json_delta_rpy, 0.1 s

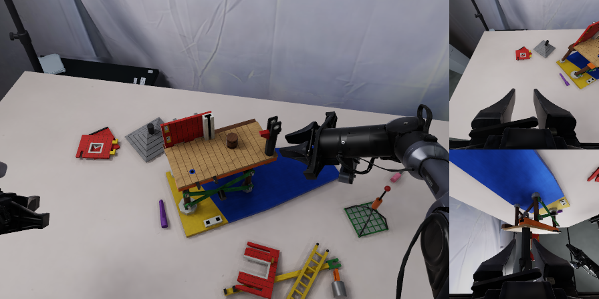R 444 -118 170, 23 81 -53, -96 26 -2, 30. L 216 337 210, 68 8 -73, 4 -100 -7, 35. Camera -16 -55 734, 60 10 -79, 16 -99 0

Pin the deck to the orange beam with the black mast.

{"right": {"position": {"x": -1.5, "y": -2.1, "z": 1.4}, "rotation": {"roll": -0.3, "pitch": -0.2, "yaw": 0.3}, "grip": 0.31}, "left": {"position": {"x": 0.0, "y": -1.0, "z": -0.8}, "rotation": {"roll": 0.5, "pitch": 0.4, "yaw": -0.7}, "grip": 0.36}}
